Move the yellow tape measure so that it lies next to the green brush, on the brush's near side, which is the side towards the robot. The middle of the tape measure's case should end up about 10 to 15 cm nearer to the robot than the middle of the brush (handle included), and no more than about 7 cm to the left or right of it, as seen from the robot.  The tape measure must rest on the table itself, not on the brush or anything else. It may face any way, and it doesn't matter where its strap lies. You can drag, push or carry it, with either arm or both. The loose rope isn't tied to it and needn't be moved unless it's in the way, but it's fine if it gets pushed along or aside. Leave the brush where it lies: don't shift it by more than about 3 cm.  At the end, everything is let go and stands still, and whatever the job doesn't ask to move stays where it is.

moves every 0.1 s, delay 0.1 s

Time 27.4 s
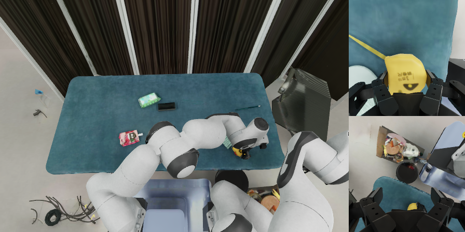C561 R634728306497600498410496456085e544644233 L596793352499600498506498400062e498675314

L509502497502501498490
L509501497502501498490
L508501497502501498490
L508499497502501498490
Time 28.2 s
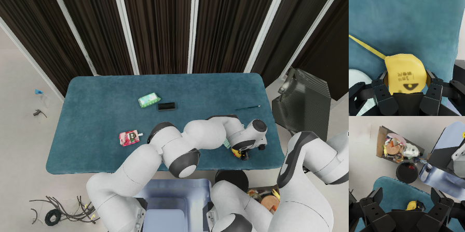C561 R634728306497600498410496456085e544644233 L596798352499600498506498400062e499678315

L508496497502501499490
L507495497
L507495497
L506495497
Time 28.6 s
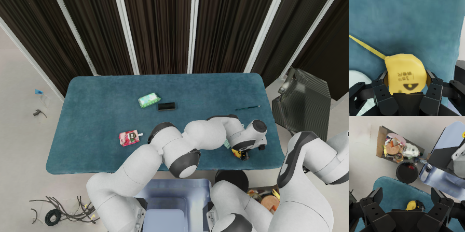C561 R634728306497600498410496456085e544644233 L597798352499600498506498400062e500678315

L506495496
L506495497
L505495497
L502496499
L500497500
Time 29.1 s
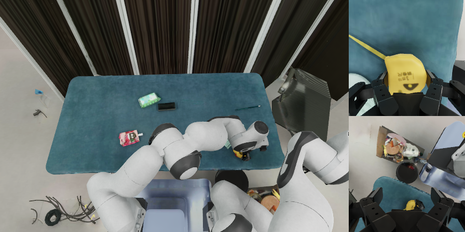C561 R634728306497600498410496456085e544644233 L598798351500600500505500400062e501678314

L498498500
L498498500
L498498499
L498498498
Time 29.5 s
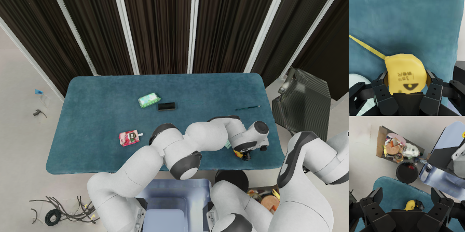C561 R634728306497600498410496456085e544644233 L598797352500600500505500400062e501678313

L498498498
L498498498
L498498498
L498498498
L498498498
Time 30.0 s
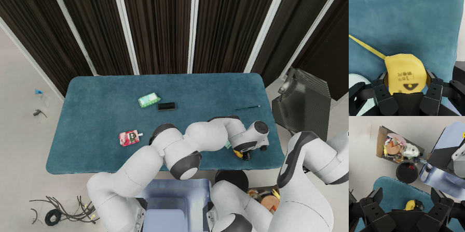C561 R634728306497600498410496456085e544644233 L599797352500600500505500400062e501678313

L498498499
L498499499
L497500498
L497500498
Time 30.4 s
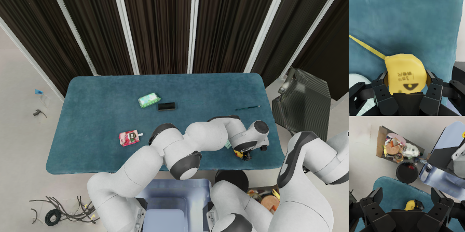C561 R634728306497600498410496456085e544644233 L599797352500600500505500400062e501678313

L498500499
hold
hold
hold
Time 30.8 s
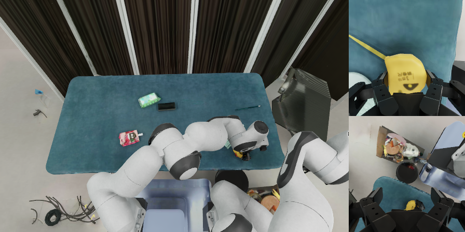C561 R634728306497600498410496456085e544644233 L598797351500600499505499400062e500678313

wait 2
L501503499
L501505499
L500505500
L501505500
L501504501501501499523
L502503501501501499523
L502503501500500499523
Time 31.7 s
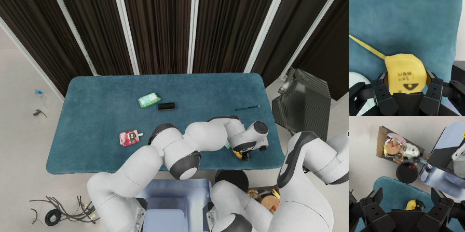C561 R634728306497600498410496456085e544644233 L598797351500600499505499400064e500678313

L501502502500500500519
L501502501500500500506
L501502501
L501502501
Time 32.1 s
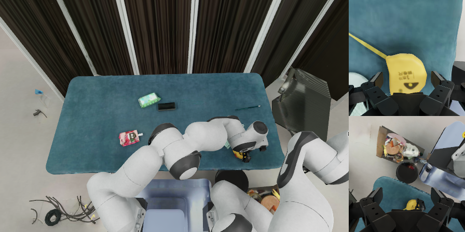C561 R634728306497600498410496456085e544644233 L598797351500600499505499400085e500677313

L501502501
L501502501
L501502501
L501502501
L501502501
L501490501
L501477501
L501458501
L500441500
L498435499
L496437498
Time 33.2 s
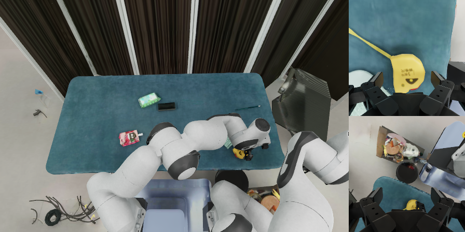C561 R634728306497600498410496456085e544644233 L599789352502600500505500400085e498674312

L495449497
L494462496
L494478495
L494490495
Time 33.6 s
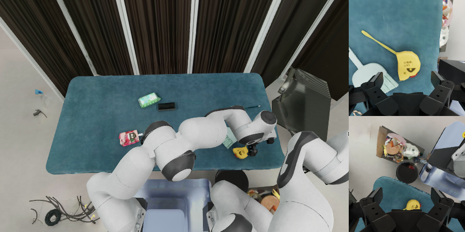C561 R634728306497600498410496456085e544644233 L599774352502600501505501400085e495667310

L495496495
L495498496
L495498496
L495498496
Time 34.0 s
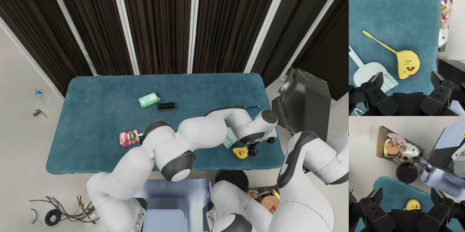C561 R634728306497600498410496456085e544644233 L599772352502600501505500400085e494667310

L496497497
L497497498
L497497498
L498497499
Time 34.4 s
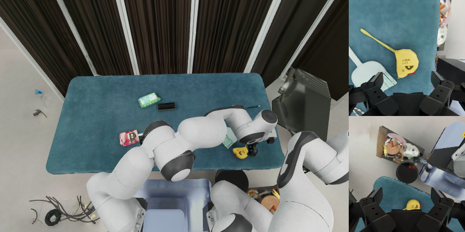C561 R634728306497600498410496456085e544644233 L598773352501600499505499400085e494666310

L498497499
L498498499
hold
hold
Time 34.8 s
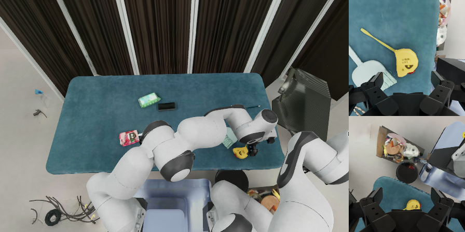C561 R634728306497600498410496456085e544644233 L598772351500600499505499400085e494666310

hold
hold
hold
hold
